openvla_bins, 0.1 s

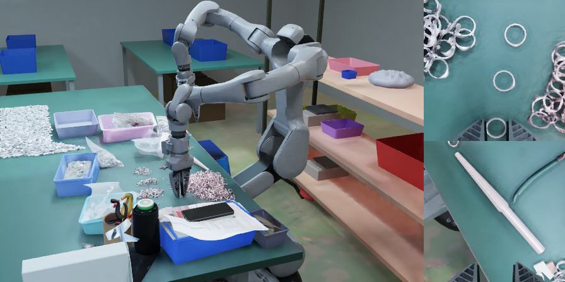R -90 -96 2107, 13 91 39, -98 7 17, 30. L -123 205 1786, 0 94 34, 77 -22 60, 18. Camera 821, 0 -94 -34

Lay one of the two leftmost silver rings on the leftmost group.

128 128 128 128 128 128 64 131 120 122 129 128 126 32
